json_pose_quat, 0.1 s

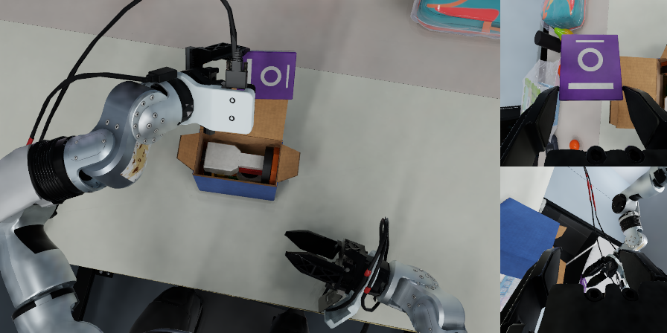R 210 -60 131, 7 99 10, -53 -5 85, 58. L 377 63 253, 65 -46 -60, -73 -17 -67, 62. Camera 115 -26 899, 24 7 -97, 28 -96 0
{"right": {"position": [0.210, -0.060, 0.131], "rotation": [0.227, -0.161, 0.651, 0.706], "gripper": 0.058}, "left": {"position": [0.377, 0.063, 0.253], "rotation": [0.082, -0.624, 0.640, -0.440], "gripper": 0.062}}

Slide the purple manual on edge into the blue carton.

{"right": {"rotation": [0.227, -0.160, 0.650, 0.707]}, "left": {"position": [0.369, 0.041, 0.257], "rotation": [0.115, -0.564, 0.704, -0.416], "gripper": 0.050}}
